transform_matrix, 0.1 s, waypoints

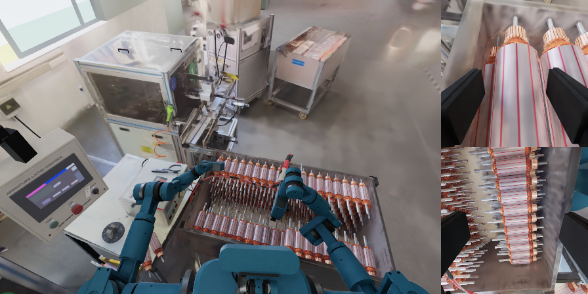R 418 -153 236, 2 7 -100, -95 33 0, 72. L 826 145 89, 71 -25 -66, -22 -97 13, 51. Camera -116 59 1202, 70 5 -71, 5 -100 -2
right matrix: -0.325 -0.945 0.021 0.418 -0.943 0.326 0.069 -0.153 -0.073 0.003 -0.997 0.236; gripper: 0.072
left matrix: 0.671 -0.222 0.708 0.826 -0.056 -0.967 -0.250 0.145 0.740 0.128 -0.661 0.089; gripper: 0.051

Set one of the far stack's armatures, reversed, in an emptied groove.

right matrix: -0.322 -0.947 0.022 0.418 -0.944 0.322 0.071 -0.153 -0.074 0.002 -0.997 0.235
left matrix: 0.674 -0.225 0.704 0.826 -0.058 -0.966 -0.253 0.144 0.736 0.130 -0.664 0.079; gripper: 0.050
